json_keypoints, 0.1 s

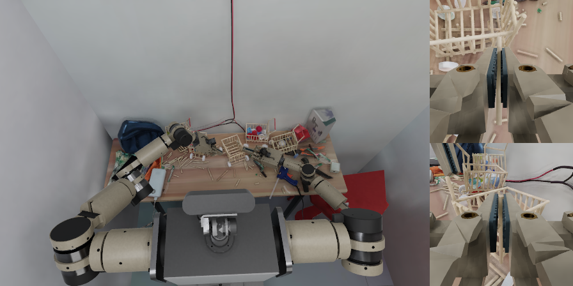R 504 -157 134, 52 82 -24, 85 -52 7, 4. L 494 -25 135, 5 -61 -79, -98 -20 9, 3. Camera -147 7 1267, 52 -1 -85, -4 -100 -2
{"right": {"points": [441.4, -255.3, 162.8, 494.1, -151.1, 132.9, 514.2, -163.4, 134.6]}, "left": {"points": [488.0, 48.0, 229.9, 482.5, -27.0, 135.6, 505.1, -22.4, 133.5]}}

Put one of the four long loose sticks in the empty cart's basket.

{"right": {"points": [441.6, -255.4, 163.1, 495.1, -151.6, 133.3, 513.6, -163.0, 134.8]}, "left": {"points": [494.9, 41.5, 239.5, 497.1, -35.6, 147.1, 516.0, -29.6, 144.6]}}
